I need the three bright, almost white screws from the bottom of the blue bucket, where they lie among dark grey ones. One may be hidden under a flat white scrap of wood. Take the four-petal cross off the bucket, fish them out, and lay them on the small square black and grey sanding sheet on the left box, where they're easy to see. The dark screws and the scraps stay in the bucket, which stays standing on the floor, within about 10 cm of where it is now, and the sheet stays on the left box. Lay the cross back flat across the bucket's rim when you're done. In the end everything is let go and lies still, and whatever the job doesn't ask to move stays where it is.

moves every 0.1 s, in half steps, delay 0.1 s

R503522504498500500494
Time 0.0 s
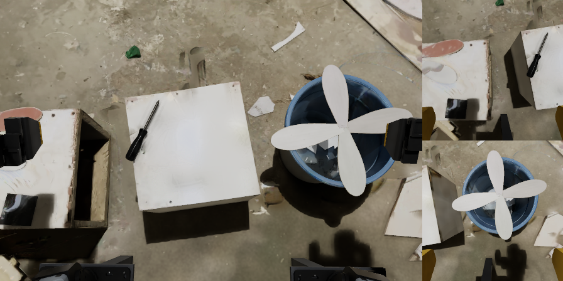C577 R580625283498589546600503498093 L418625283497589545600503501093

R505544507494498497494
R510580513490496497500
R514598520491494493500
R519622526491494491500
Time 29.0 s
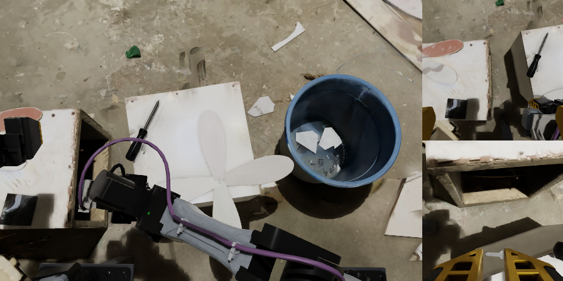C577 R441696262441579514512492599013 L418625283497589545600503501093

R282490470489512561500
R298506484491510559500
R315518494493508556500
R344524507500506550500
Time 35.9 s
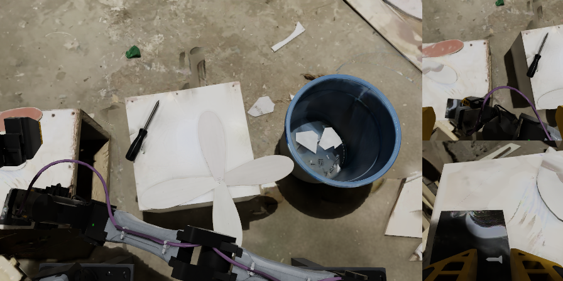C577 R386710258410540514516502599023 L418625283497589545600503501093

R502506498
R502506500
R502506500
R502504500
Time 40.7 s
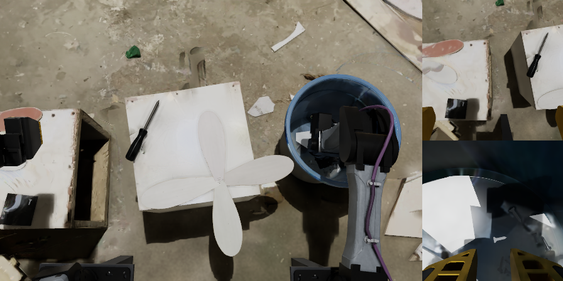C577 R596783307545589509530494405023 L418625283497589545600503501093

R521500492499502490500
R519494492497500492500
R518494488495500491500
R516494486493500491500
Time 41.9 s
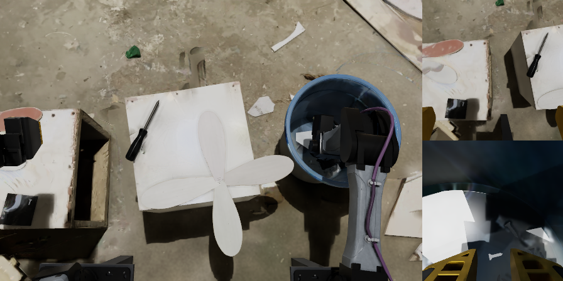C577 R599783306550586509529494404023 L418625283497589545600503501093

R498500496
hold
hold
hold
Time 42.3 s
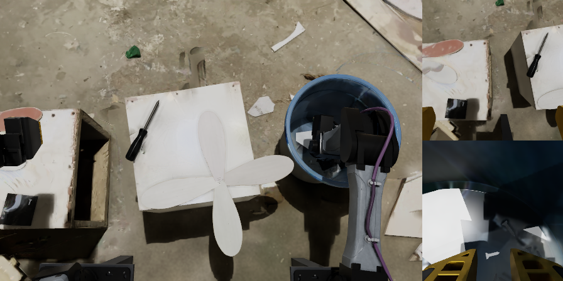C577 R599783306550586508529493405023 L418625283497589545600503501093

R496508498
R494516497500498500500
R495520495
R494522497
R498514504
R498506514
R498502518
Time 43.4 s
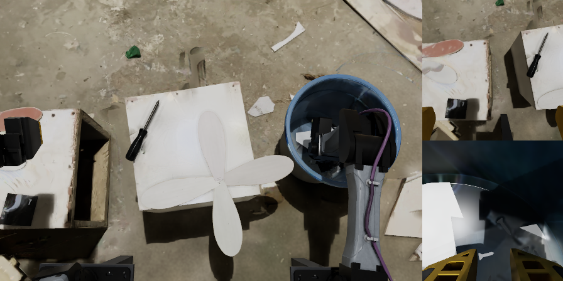C577 R599786304550586507529491405023 L418625283497589545600503501093

R500516504
R500512504
R499508506
R499508508
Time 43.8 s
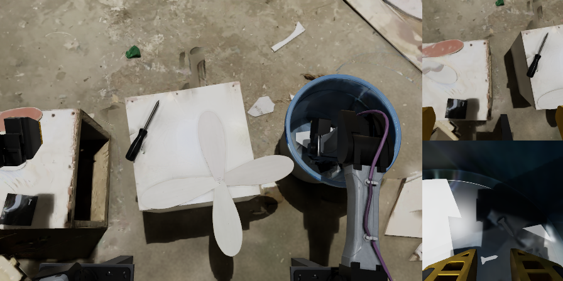C577 R599788304550586507529491405023 L418625283497589545600503501093

R499508506
R499508506
R500506504
R500506504
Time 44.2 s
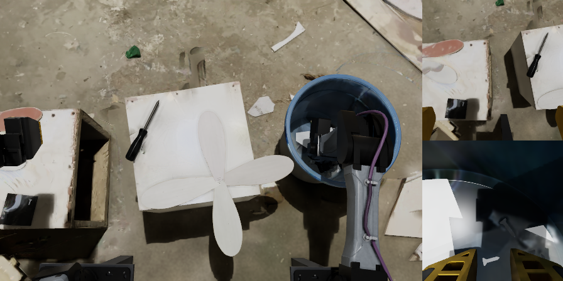C577 R599789304550586507529491405023 L418625283497589545600503501093

R500506504
R500506504
R498506504
R498506502
R498506502
R500506502
R500506502500500502495
R498506502500500502495
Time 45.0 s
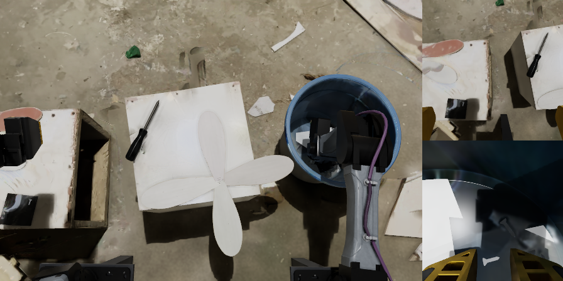C577 R599789304550586507529491405022 L418625283497589545600503501093

R498506502500500502490
R498506502502500502491
R496506498500500502492
R497504496500500502493
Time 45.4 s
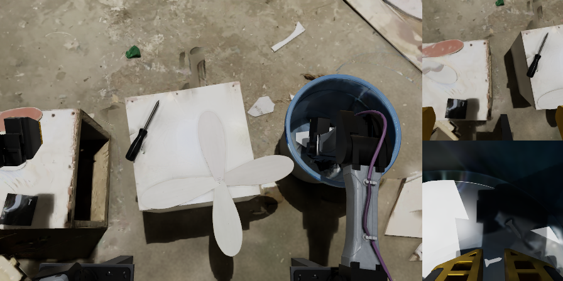C577 R599789306550586508529492405013 L418625283497589545600503501093

R497504496500500502495
R497504496500500502495
R497504496500500502505
R497504496
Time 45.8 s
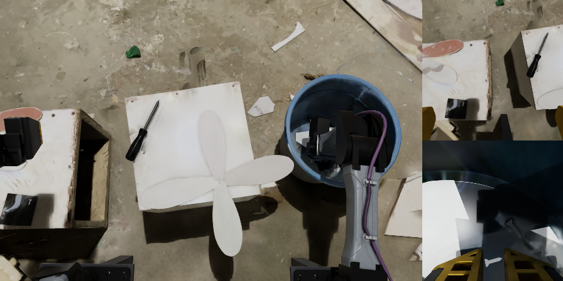C577 R599789306550586508529492405013 L418625283497589545600503501093

R497504496
R497504496
R497504496
R497504496
R498484500
R499462506502500502500
R489426511
R482388518500500502500
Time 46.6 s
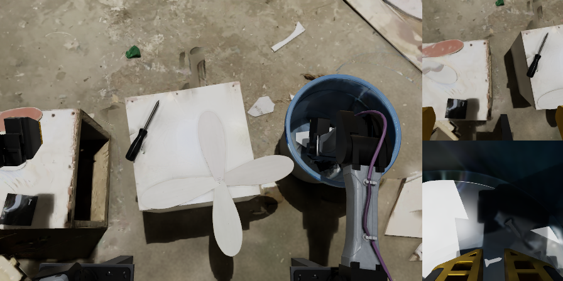C577 R599788304550586508529491405013 L418625283497589545600503501093

R477362542
R474350563510500501500
R471368553510502501500
R475390527
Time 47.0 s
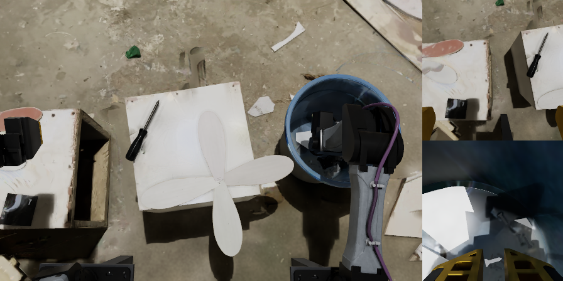C577 R596773307550586508531491405013 L418625283497589545600503501093

R481420506
R486436498
R490448503
R491454509
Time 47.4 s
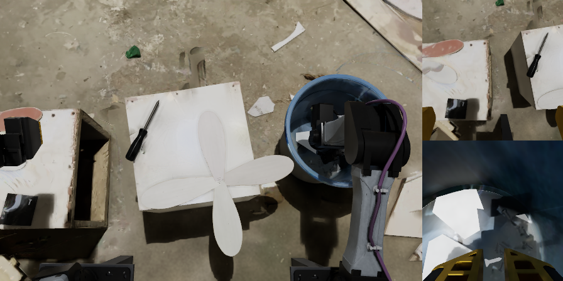C577 R594765307550587507531490405013 L418625283497589545600503501093

R492456513
R492458513
R494458515
R494462519506502499500
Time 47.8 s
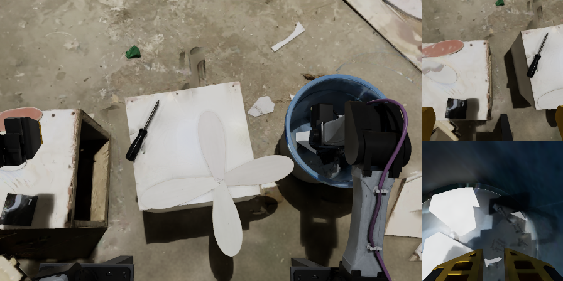C577 R594764306549587506530489405013 L418625283497589545600503501093

R496472518
R499486508
R502496498
R503502494
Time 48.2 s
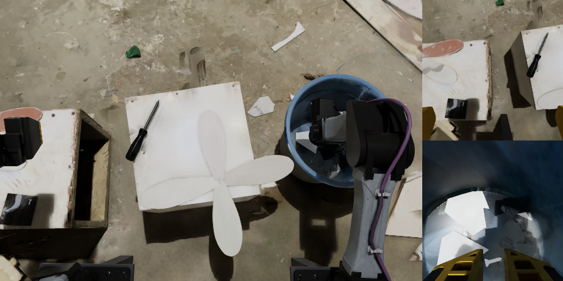C577 R593760310549587508529492405013 L418625283497589545600503501093

R502500496
hold
hold
hold
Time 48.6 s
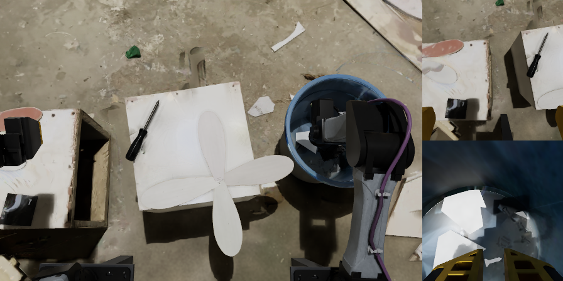C577 R593760309549587507529491405013 L418625283497589545600503501093

R504500502
R504500502
R504500502
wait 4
R498478504499498506500
R495456505497498512500
R489412509493498521500
R483382510490496531500
R479354504489496539500
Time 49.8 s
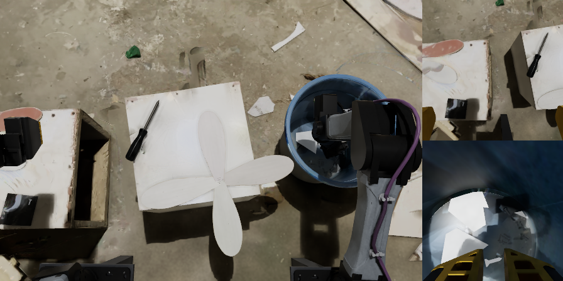C577 R592751311547588508529493405013 L418625283497589545600503501093

R473344493486494547500
R464342480484492550500
R457346473481488554500
R435350470486478553500
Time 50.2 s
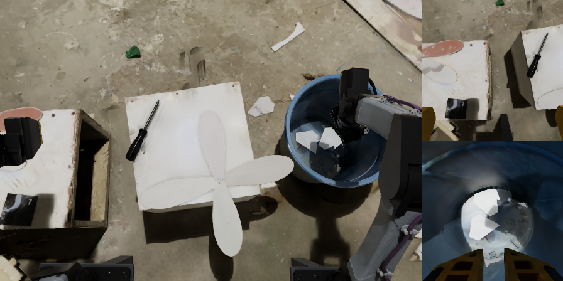C577 R591723315532594510530500405013 L418625283497589545600503501093

R413348471490470553500
R374372459492452547500
R347394451495438540500
R317436444500420530500
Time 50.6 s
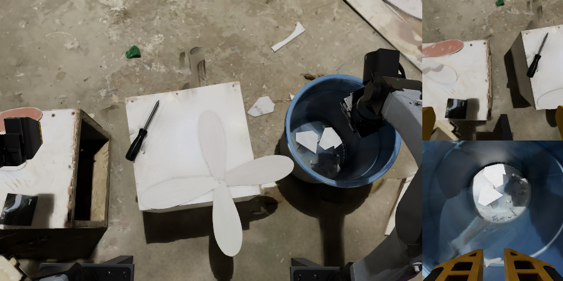C577 R582699312512598513542507409013 L418625283497589545600503501093

R303472430501410524500
R307498426504406519500
R314502439510406515500
R316498454520406517500
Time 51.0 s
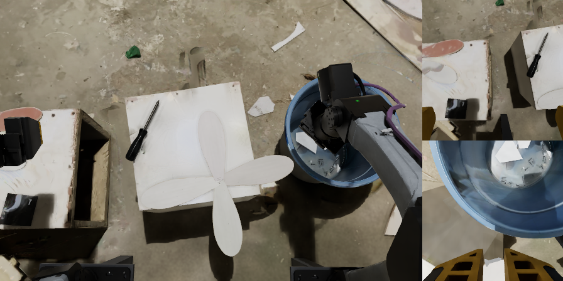C577 R553693299499599514576510436013 L418625283497589545600503501093

R315492464526406517500
R315490464528406519500
R313490463528406521500
R311490461527408523500
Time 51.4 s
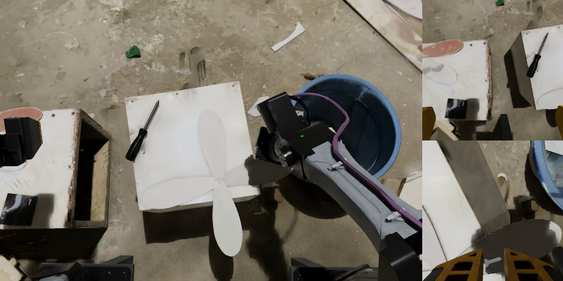C577 R527693289488597520597516479013 L418625283497589545600503501093

R310490459527410523500
R308492457527414525500
R306496456525416525500
R302500458525420525500
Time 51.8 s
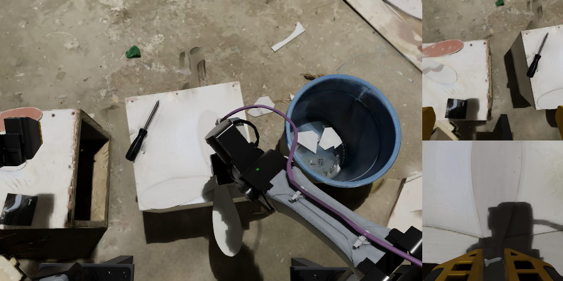C577 R502692280472593523594522525013 L418625283497589545600503501093

R293494461527420527500
R289486460528424532500
R288486456530426536500
R290486453530430536500
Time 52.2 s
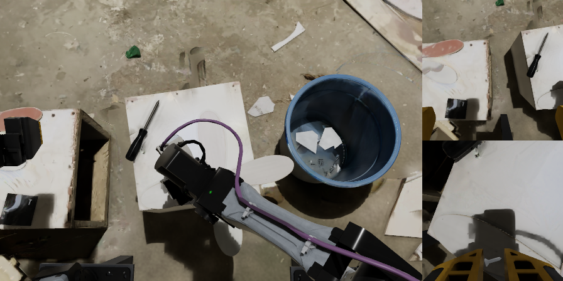C577 R476694271458588521576523560013 L418625283497589545600503501093

R291488449530430538500
R289486446531434540500
R289484444531436542500
R291484443533438544500
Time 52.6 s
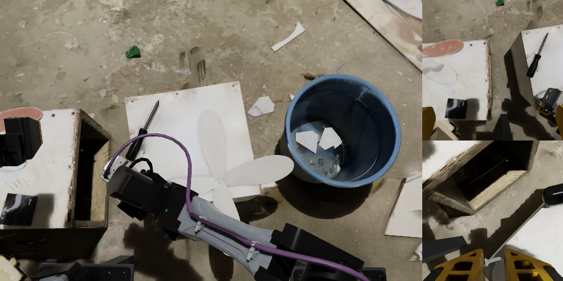C577 R448694264442580517552520583013 L418625283497589545600503501093

R292484439535440546500
R295494443534446548500
R297502447532450550500
R312516459526460548500
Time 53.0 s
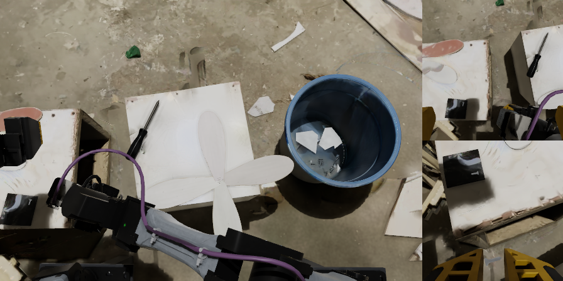C577 R420695257426566513527512596013 L418625283497589545600503501093

R330526469523466545500
R360530479517474544500
R379532483513478542500
R411536483510482535500
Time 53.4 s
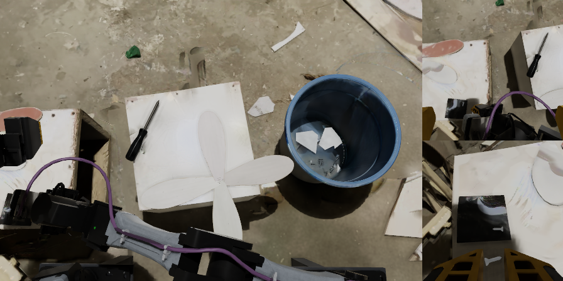C577 R395702255414551511516505599013 L418625283497589545600503501093

R434538478508484531500
R463536473506484521500
R475530471504484517500
R483516472504484515500
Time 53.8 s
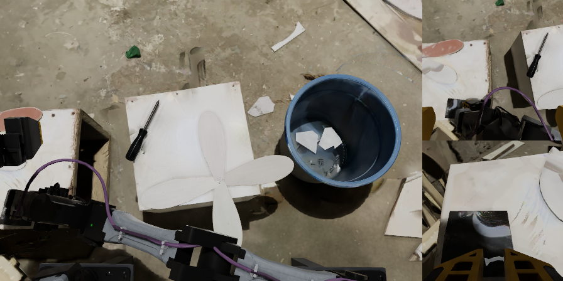C577 R387709257410543511514503599013 L418625283497589545600503501093

R483502472504484515500
R483498472502484514500
R483498472502486514500
R483498472502486514500
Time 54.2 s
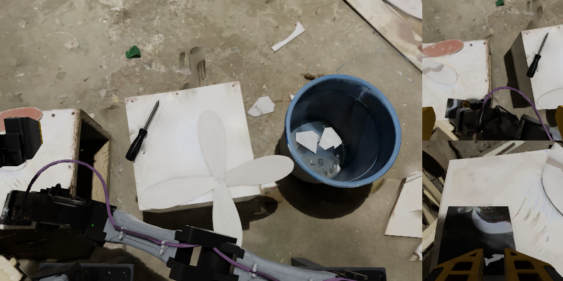C577 R387710257410543511514503599013 L418625283497589545600503501093

R485500472502486514500
R487502474503486512500
R490500481501490510500
R493494491501494508500
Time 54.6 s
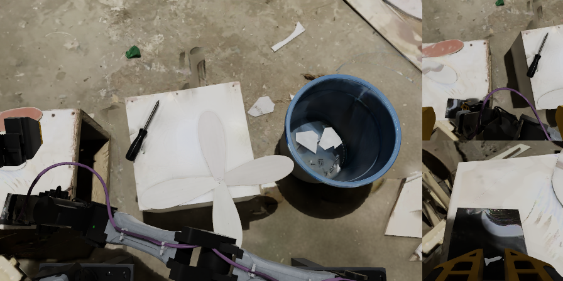C577 R386711254408539507509503600013 L418625283497589545600503501093

R496488500
R498486504
R500492504
R500496504
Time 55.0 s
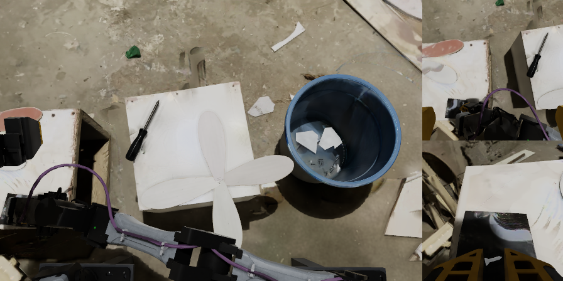C577 R385710253407536505507503600013 L418625283497589545600503501093

R502498504
R502500504
R502500504
R502500504
R502500504
R502500504
R502500504
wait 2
R502500502500502498514
R502500502500502498508
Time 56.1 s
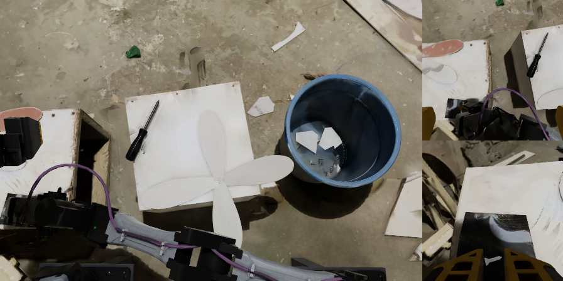C577 R385710253407536505507503600015 L418625283497589545600503501093

hold
hold
hold
hold
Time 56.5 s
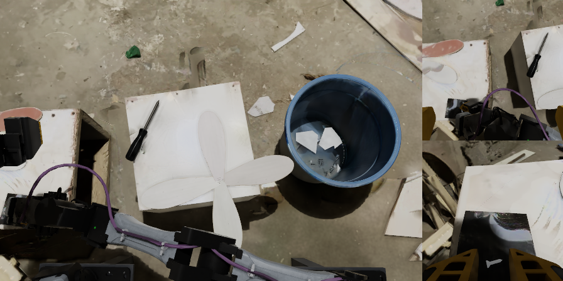C577 R385710253407536505507503600021 L418625283497589545600503501093

hold
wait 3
R500496500
R514472500499500494500
R528448499497500488500
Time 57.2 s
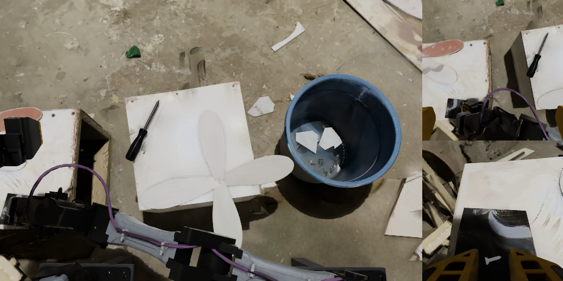C577 R386711253407538505507503600021 L418625283497589545600503501093

R566416504492504481500
R590382509492506479500
R627390529487514474500
R650410556483524472500
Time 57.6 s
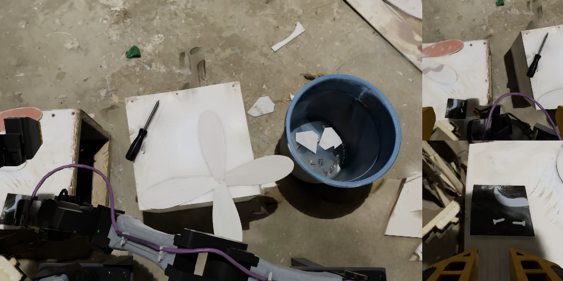C577 R399704250415552504508506599021 L418625283497589545600503501093

R674458573478532465500
R688500577473538458500
R693522568471540456500
R694522558471542458500
